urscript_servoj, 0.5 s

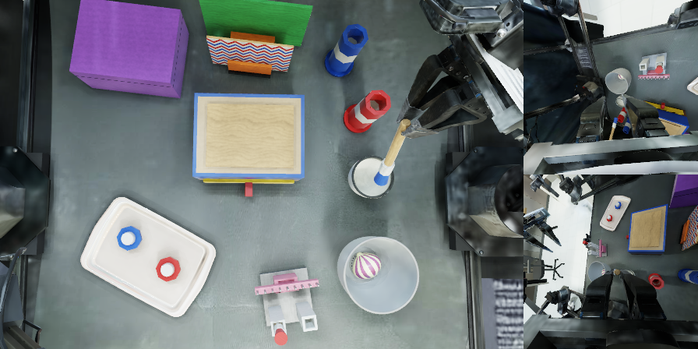R joints -46 -21 19 42 88 -43, 87 -180 303, -43 51 -74, 89 9 -45, 10. L joints -25 37 -58 17 82 70, -197 -115 288, 7 -54 -84, 10 84 -53, 33. Camera -5 -1 700, 8 -3 -100, 0 -100 3
servoj([-0.7952, -0.3592, 0.3342, 0.7330, 1.5273, -0.7525]) # right
rq_move(214) # right
servoj([-0.4356, 0.6516, -1.0127, 0.3033, 1.4380, 1.2194]) # left
rq_move(118) # left

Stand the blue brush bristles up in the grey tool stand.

servoj([-0.7697, -0.1684, 0.2550, 0.9686, 1.6006, -0.4598]) # right
rq_move(255) # right
servoj([-0.4373, 0.5185, -0.6088, 0.6622, 1.4550, 1.0849]) # left
rq_move(117) # left
